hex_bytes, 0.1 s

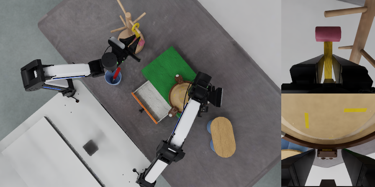R 304 1142 97, 47 88 -10, 18 2 98, 54. L -18 1045 370, 65 9 76, -76 16 63, 17. Camera 1286, 0 99 11, 100 0 0

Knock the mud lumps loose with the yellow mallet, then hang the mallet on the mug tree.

8008008008008008006108028188057FA7F8827FFF
